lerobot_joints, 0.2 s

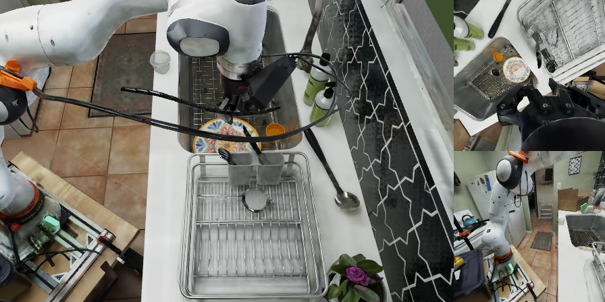R joints -23 26 -37 -65 17 84 -145, 485 442 261, -3 0 -100, -1 -100 0, 46. Camera 752 -11 965, -27 43 -86, 84 54 0
{"j1.pos": -23.2, "j2.pos": 25.5, "j3.pos": -36.7, "j4.pos": -64.6, "j5.pos": 16.7, "j6.pos": 84.1, "j7.pos": -145.0, "grip.pos": 52}

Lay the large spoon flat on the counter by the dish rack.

{"j1.pos": -25.1, "j2.pos": 28.1, "j3.pos": -36.6, "j4.pos": -63.8, "j5.pos": 17.9, "j6.pos": 85.6, "j7.pos": -146.5, "grip.pos": 52}
